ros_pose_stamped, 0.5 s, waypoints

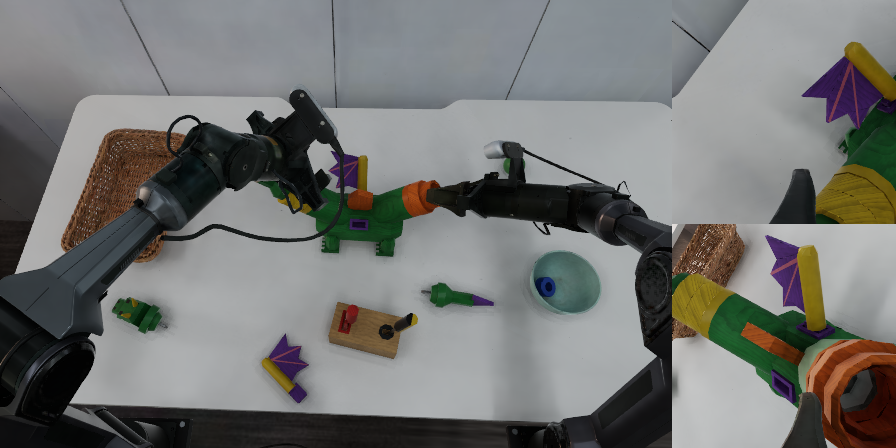R 394 -162 166, 37 80 -47, 46 -60 -66, 59. L 399 59 261, 51 -35 -79, -77 -59 -24, 70. Camera -3 -1 855, 44 3 -90, 1 -100 -3
right_pose: {position: {x: 0.3942, y: -0.1623, z: 0.1661}, orientation: {x: -0.847, y: -0.129, z: -0.284, w: 0.431}}
right_gripper: {position: 0.0586}
left_pose: {position: {x: 0.3986, y: 0.0591, z: 0.2614}, orientation: {x: 0.831, y: -0.452, z: 0.324, w: 0.032}}
left_gripper: {position: 0.0700}

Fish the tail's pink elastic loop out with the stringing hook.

right_pose: {position: {x: 0.3296, y: -0.1845, z: 0.2556}, orientation: {x: -0.950, y: -0.190, z: -0.169, w: 0.183}}
right_gripper: {position: 0.0393}
left_pose: {position: {x: 0.3986, y: 0.0592, z: 0.2615}, orientation: {x: 0.831, y: -0.451, z: 0.324, w: 0.033}}
left_gripper: {position: 0.0705}
